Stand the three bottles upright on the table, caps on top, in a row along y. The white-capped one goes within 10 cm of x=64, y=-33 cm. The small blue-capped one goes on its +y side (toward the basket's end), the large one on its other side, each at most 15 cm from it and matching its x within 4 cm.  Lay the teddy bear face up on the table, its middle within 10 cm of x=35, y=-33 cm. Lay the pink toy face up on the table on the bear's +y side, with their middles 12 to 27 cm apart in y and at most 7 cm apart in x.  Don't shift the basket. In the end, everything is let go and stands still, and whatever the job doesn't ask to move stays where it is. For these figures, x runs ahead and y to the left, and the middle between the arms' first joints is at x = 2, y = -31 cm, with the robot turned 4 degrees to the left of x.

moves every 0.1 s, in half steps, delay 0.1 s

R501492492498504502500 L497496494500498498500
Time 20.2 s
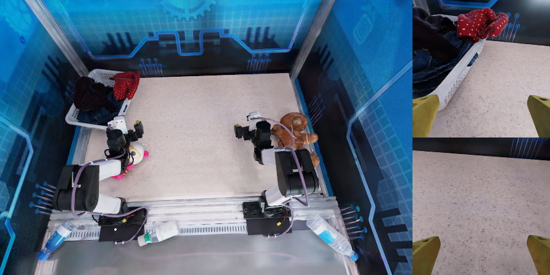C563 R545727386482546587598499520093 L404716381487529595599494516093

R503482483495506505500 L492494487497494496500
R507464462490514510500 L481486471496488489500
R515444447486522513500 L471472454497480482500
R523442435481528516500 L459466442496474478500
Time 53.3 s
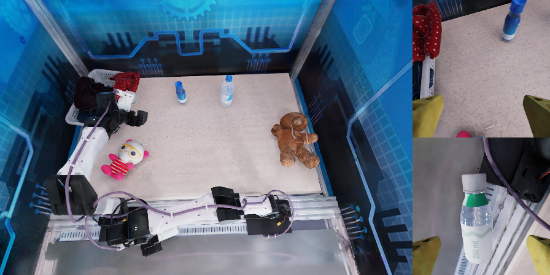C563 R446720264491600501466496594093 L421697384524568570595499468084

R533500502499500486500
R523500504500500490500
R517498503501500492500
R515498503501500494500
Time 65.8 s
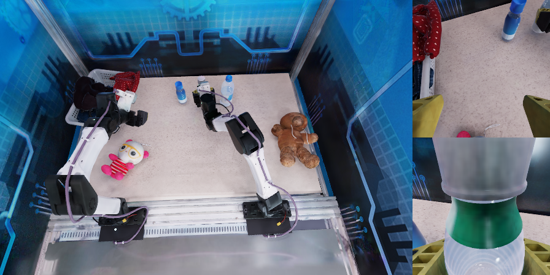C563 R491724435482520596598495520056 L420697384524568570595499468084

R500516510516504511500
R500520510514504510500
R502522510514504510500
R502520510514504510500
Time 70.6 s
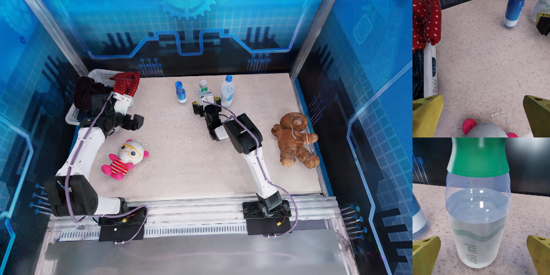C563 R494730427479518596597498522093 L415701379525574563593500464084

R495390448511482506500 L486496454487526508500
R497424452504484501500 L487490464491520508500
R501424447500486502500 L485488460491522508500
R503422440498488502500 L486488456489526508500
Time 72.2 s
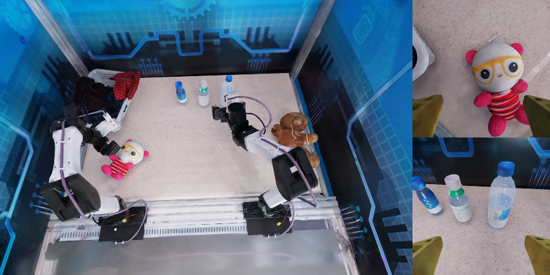C563 R521702394482542589598505518087 L396706350525593527569502428084

R568514416459506497500 L467522431470530512500
R570516414459506497500 L465522429468530512500
R568512414459506497500 L467528429468530512500
R566506415461506497500 L468532426465530510500
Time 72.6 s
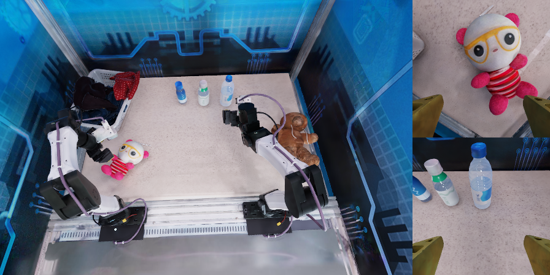C563 R533702385488556582599506510086 L390709343521596516560501420084

R564498415463506499500 L473540428465530508500
R562488418465506500500 L476552425463528507500
R562482418468506502500 L481556430464526504500
R560484416467506500500 L485552438468524504500
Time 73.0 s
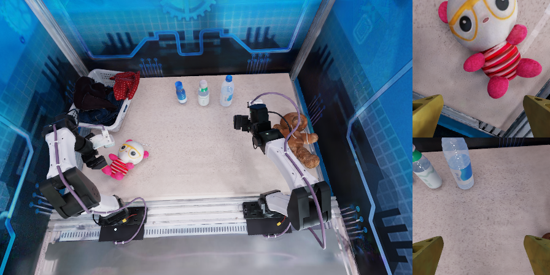C563 R545702376495568573600506502086 L386715336516599505551496414084

R557486412465504500500 L487540452474518505500
R557490410465504500500 L489532463480514504500
R557490408465502500500 L493520473482510501500
R554490405467502500500 L496514476484506499500
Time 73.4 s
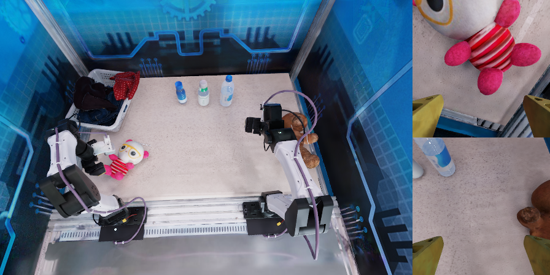C563 R555701369500576565600505493086 L384718333513599500546494411084

R550490404467502500500 L500512478486504499500
R548490404467502500500 L502510477485504497500
R548494404466502502500 L502510477485504497500
R545498402466502502500 L502510475485502497500
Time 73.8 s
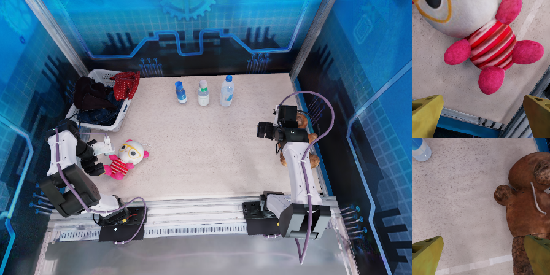C563 R568701358507585551599502483086 L384719333513599500544494410084

R541504401466500504500 L502510477485502497500
R535508400467500506500 L504510477485502497500
R512502423475496507500 L504510477483502497500
R506506430477494506500 L504510477483502497500
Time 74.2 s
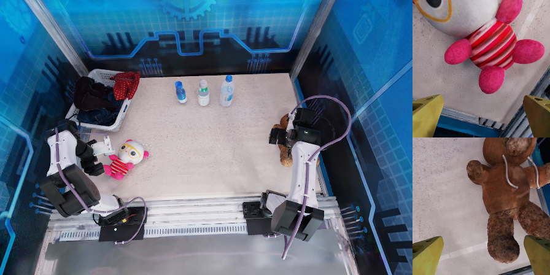C563 R578702349511591540597499475086 L383719333513599500544494411084

R501508437479494508500 L504510477483502497500
R507512436479498510500 L504510477485502497500
R497508448483496509500 L504510477485502497500
R487512453484494511500 L506508477485502497500
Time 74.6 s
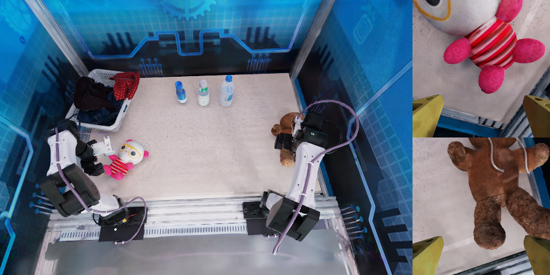C563 R584704342512594532596498472086 L383719333512599499544493411084

R484516456484494511500 L506506479487502496500
R486520456484494511500 L506506479487502496500
R484522456484496511500 L506506479487502496500
R482524457484496513500 L506506479487502496500
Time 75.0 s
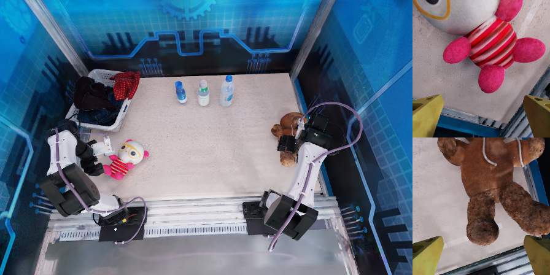C563 R586705340512595530596497471086 L383719333512599499544493411084

R478522459484494513500 L506506479487502496500
R478522459484494513500 L506506479487502496500
R476522458484494513500 L508506478487502496500
R474520458486496515500 L507504482489502496500
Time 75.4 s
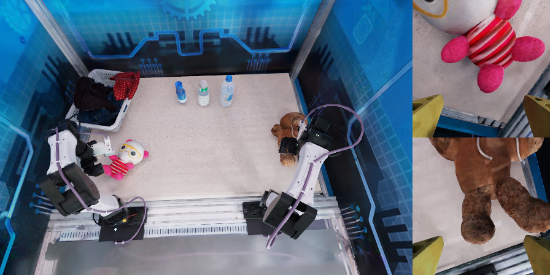C563 R587707339512596527596497471086 L383720332512599497544492411084

R473516462486496515500 L506502487493500497500
R470512467488494514500 L504500491
R468510469490494512500 L505500493
R468510471490494512500 L505500493
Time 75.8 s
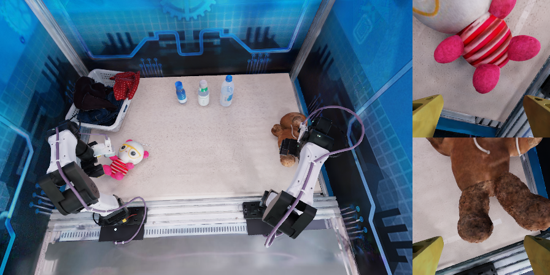C563 R587708338511596526595497470086 L383720331513599494543489411084

R468510471490494512500 L505500493
R468510471490494512500 L505498493
R470510471490494512500 L505498493
R470510471490494512500 L505500493
R468510471490494512500 L503500495
R468510471490494512500 L503500495
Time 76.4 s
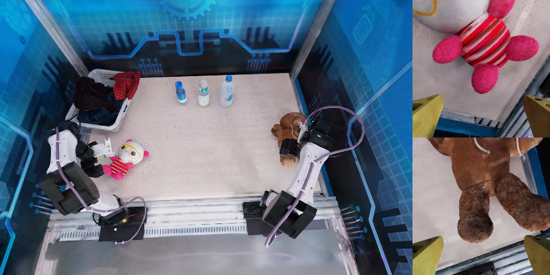C563 R587708337511596525596497471086 L384720330513599494543489411084

R468510471490494512500 L503498495
R468510471490494512500 L503498495
R470510471490494512500 L503498495
R473508472492496512500 L503498495
R478502478493496507500 L503498495
R483500483495498507500 L503498495
R485500484497498505500
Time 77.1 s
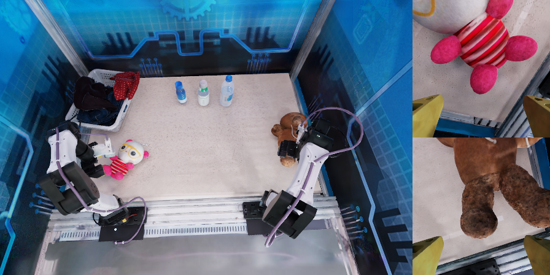C563 R586709336508597523596499472086 L384720330514599493543488411084

R485498484
R485498486
R485498484
R485498486
R485498486
R485498486
R487498484
R487498484
R487498486
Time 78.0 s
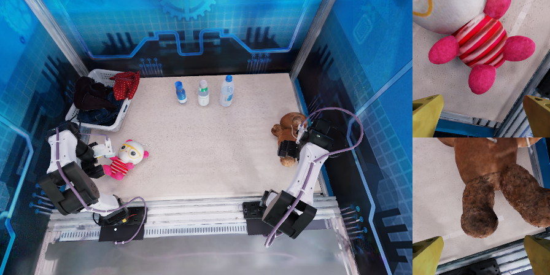C563 R585709336507597523596500472086 L384720330514599493543487411084

R490500488
R490500490
R490500490
R490498490
R490498490
R490506490 L498506498
R490514490 L497512496
R490534490 L495530493500502500500
R491548494500502502500 L489542494
